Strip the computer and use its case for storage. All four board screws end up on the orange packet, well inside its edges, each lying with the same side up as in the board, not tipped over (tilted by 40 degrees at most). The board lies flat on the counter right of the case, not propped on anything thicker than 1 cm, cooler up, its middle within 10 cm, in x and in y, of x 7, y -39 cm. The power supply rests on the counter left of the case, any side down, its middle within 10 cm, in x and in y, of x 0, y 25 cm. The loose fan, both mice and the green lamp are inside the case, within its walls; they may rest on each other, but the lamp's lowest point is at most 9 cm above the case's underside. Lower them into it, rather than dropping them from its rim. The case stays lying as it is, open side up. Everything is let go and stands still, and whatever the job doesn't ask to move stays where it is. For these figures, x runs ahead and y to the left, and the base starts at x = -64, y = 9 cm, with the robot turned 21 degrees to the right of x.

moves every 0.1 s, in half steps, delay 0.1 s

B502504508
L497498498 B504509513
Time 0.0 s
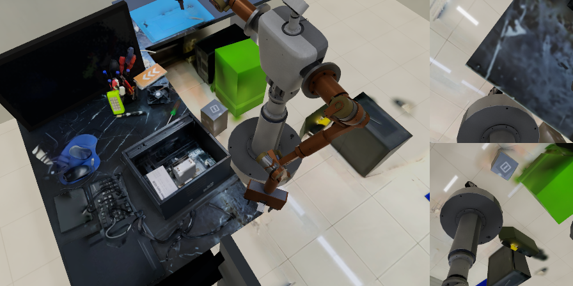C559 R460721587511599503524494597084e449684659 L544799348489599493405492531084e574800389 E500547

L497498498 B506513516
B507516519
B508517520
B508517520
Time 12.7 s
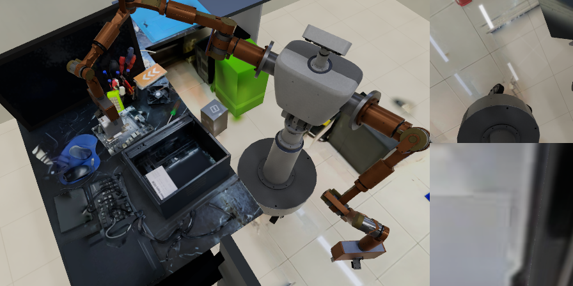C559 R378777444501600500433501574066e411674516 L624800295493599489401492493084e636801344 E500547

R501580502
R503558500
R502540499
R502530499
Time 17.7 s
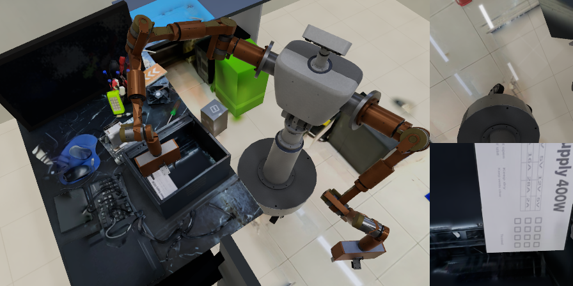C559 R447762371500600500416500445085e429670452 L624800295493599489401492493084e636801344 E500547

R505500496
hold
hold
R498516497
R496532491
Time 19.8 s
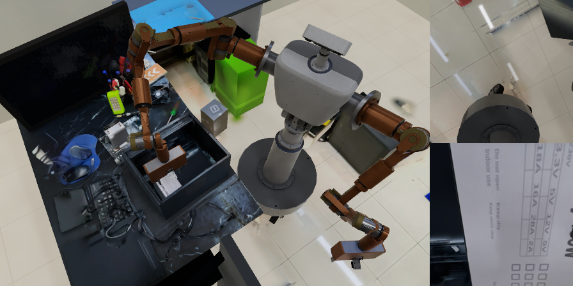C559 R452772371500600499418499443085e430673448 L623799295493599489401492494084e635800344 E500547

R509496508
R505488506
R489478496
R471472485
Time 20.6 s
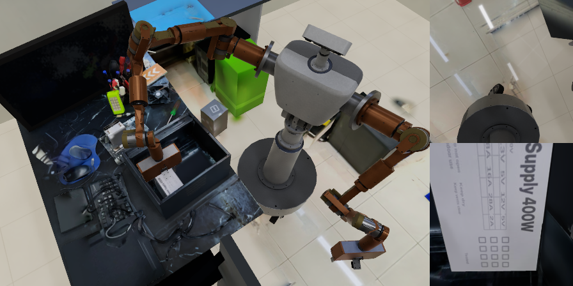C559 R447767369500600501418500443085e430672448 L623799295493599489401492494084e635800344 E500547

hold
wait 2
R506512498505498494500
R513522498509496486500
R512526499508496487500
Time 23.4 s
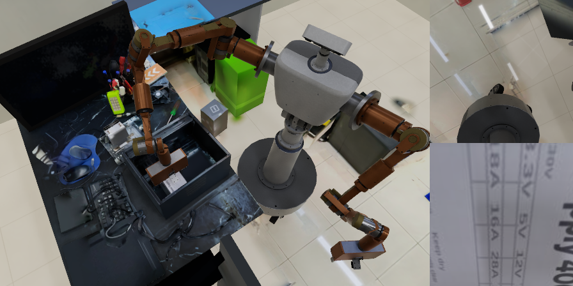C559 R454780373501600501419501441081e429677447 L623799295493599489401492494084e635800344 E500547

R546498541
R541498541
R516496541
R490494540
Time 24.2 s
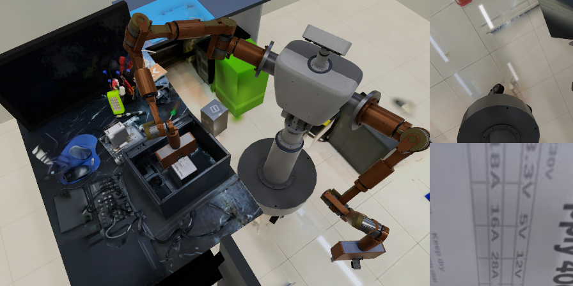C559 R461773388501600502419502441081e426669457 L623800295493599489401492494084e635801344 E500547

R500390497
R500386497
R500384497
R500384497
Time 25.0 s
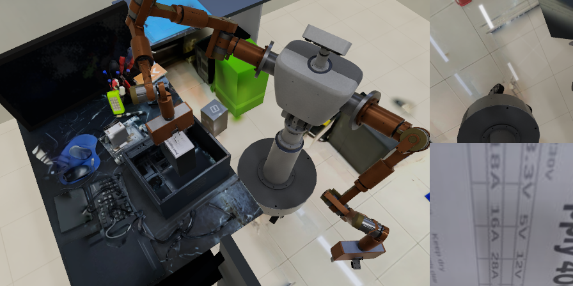C559 R462727387500600502419502441081e434652464 L623800295493599489401492494084e635801344 E500547

R604470461498502501490
R613496457
R617506459
R616504457500502500490
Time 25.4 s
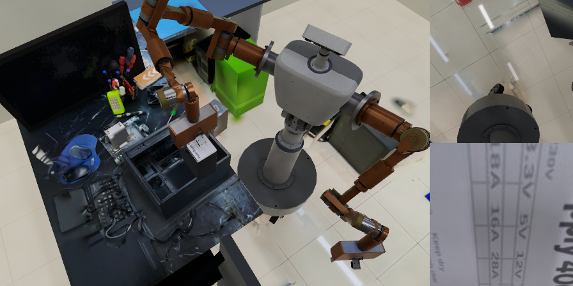C559 R484722379500600501418501442081e446648452 L623800295493599489400492494084e635801344 E500547

R616504457
R617506459
R615518460500502500490
R611528461
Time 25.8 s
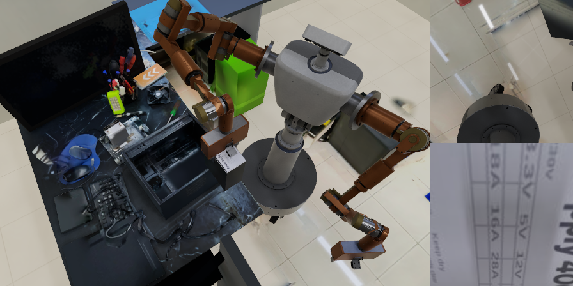C559 R509724370500600501417501444081e461648438 L623800295493599489401492494084e635801344 E500547

R584562471
R560592480
R529608488
R508614497
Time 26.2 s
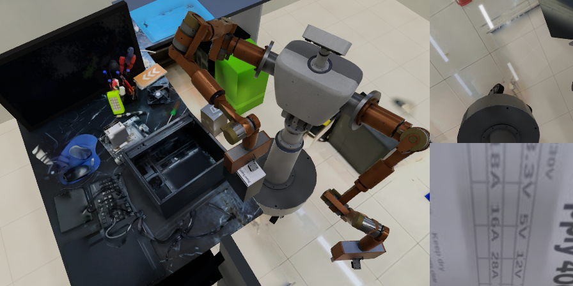C559 R525739364500600501417501444081e471655427 L624800295493599489401492493084e636801344 E500547

R501614502
R501616502
R503608500
R500602500
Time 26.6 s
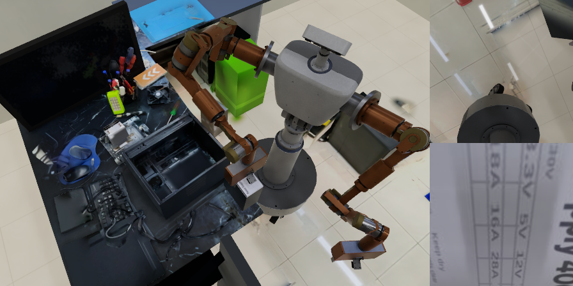C559 R526764364500600501417501444081e470665421 L624800295493599489401492493084e636801344 E500547

R500578500e496550478
R501556502
R502538499
R502528499
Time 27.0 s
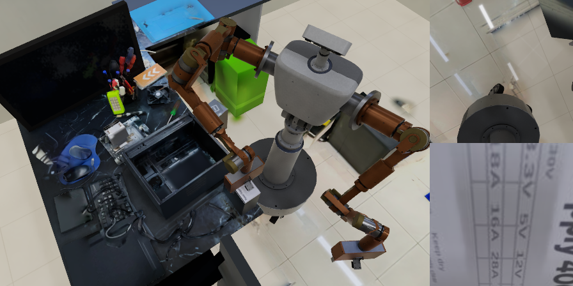C559 R526780364500600501417501444081e469675417 L624800295493599489401492493084e636801344 E500547

R502524499
R502524499
R500512500
hold
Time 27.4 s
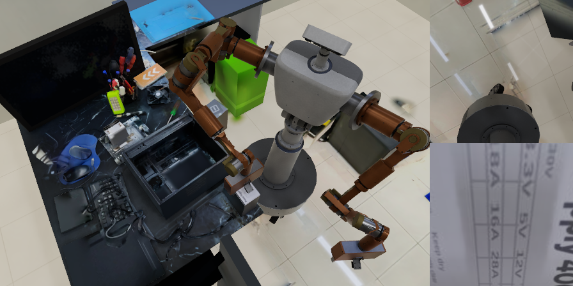C559 R526784364500600501417501444081e469677415 L624800295493599489401492493084e636801344 E500547

hold
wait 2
R500500497498502501514
hold
hold
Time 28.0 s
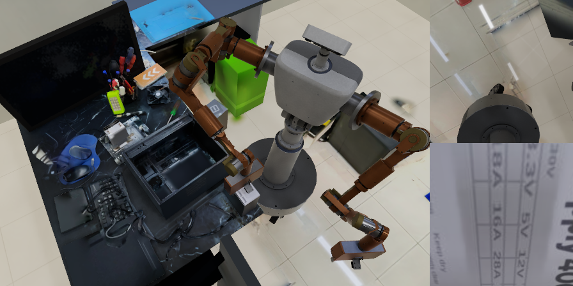C559 R526784363500600500417500445085e469677416 L623800295493599489401492494084e635801344 E500547

hold
hold
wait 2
R501484502
R500468503
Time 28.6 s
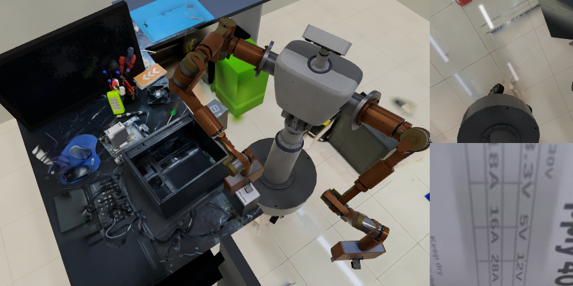C559 R526784364500600500416500445086e469677416 L623800295493599489401492494084e635801344 E500547

R498454501
R500446500
R500434500
R500422500
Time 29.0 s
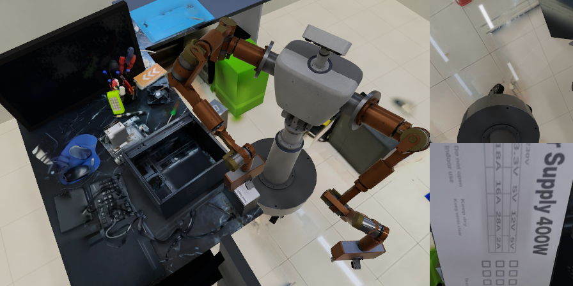C559 R526774364500600500416500445086e468671419 L623800295493599489401492494084e635801344 E500547

R471420515500508500500
R440422530500518500500
R408452544500530500500
R391484552500536500500
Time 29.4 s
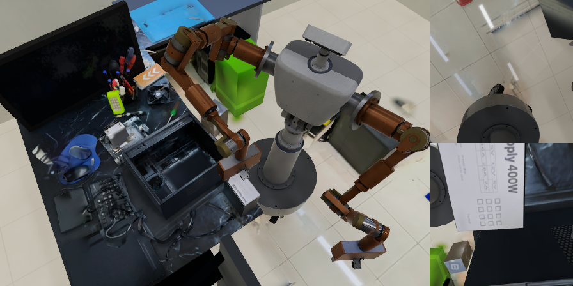C559 R517759368500600501412500453086e462662427 L624800295493599489401492493084e636801344 E500547

R385496557500538500500
R385498557500538500500
R386498555500536500500
R386500555500536500500
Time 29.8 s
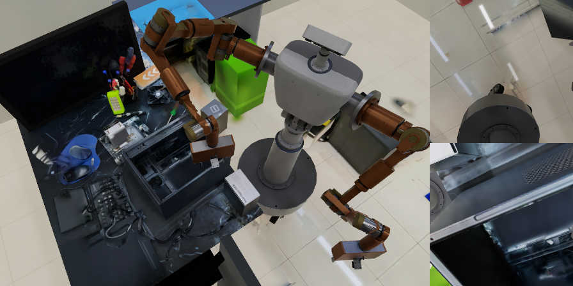C559 R493758381500600501402500480086e445657443 L624800295493599489401492493084e636801344 E500547

R388500557498536501500
R388500557498536501500
R385500556499532498500e434514592
R385502556499530498500e440520593
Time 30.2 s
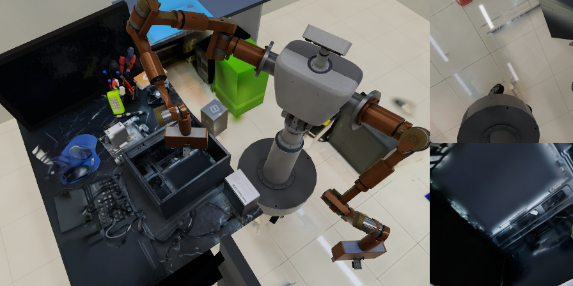C559 R468758393500600500400500506086e432656461 L624799295493599489401492493084e636801344 E500547

R385504556500530500500
R386504555500526500500
R388504557500524500500
R388506557500526500500
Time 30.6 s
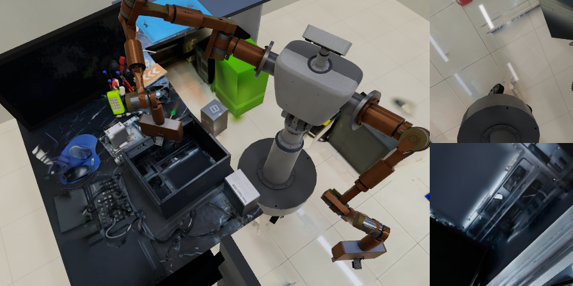C559 R444759405500600501404500527086e421659480 L624799295493599489401492493084e636801344 E500547

R386506555500526500500
R386506555500524500500
R386508555500524500500
R388508557500526500500
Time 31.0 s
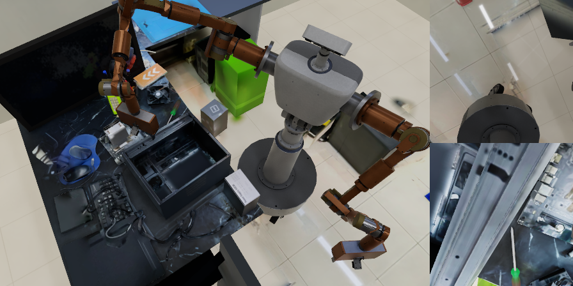C559 R419760416500600500410500544086e416663496 L624799295493599489401492493084e636801344 E500547

R388506557500526500500
R386506555499526498500
R388508557499526498500
R389508556500524500500
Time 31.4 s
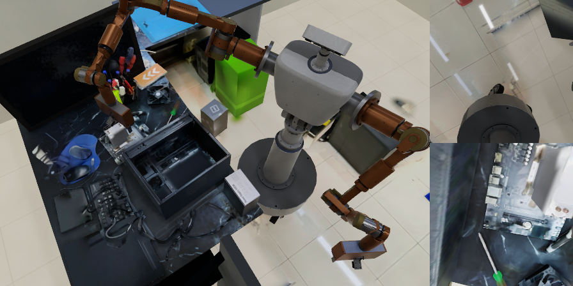C559 R394761428500600500420500561086e413668507 L624799295493599489401492493084e636801344 E500547

R406506548500520500500
R418506541500518500500
R442504529500514500500
R463502520500510500500
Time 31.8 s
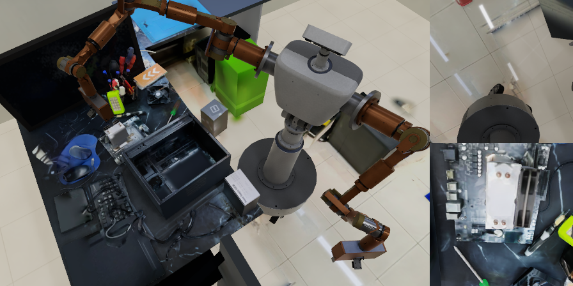C559 R374763437500600500430500572086e412671510 L624799295493599489401492493084e636801344 E500547

R481502512
R495500504
hold
hold
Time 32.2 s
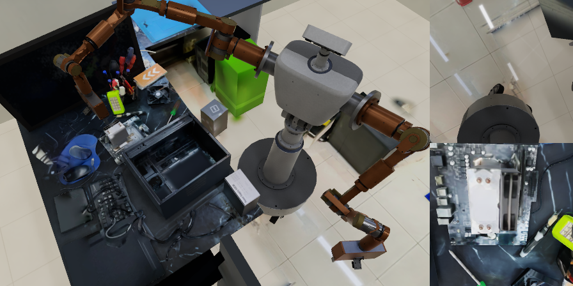C559 R371763440500600500433500574086e412672511 L624799295493599489401492493084e636801344 E500547

R497506500500508500460
R494510502500516500460
R489518506500530497460
R486524505499540496466
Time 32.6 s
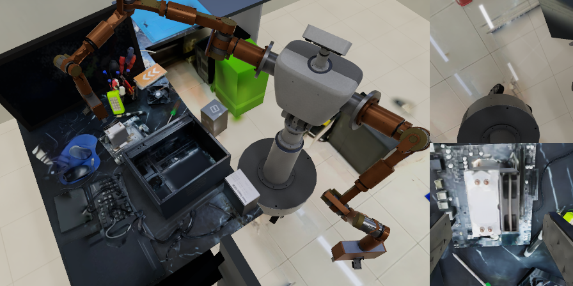C559 R370764440501600500440501580042e411672510 L624799295493599489401492493084e636801344 E500547

R483530508499550496484
R479536508499560496495
R477538510499564496500
R476538511500564493500
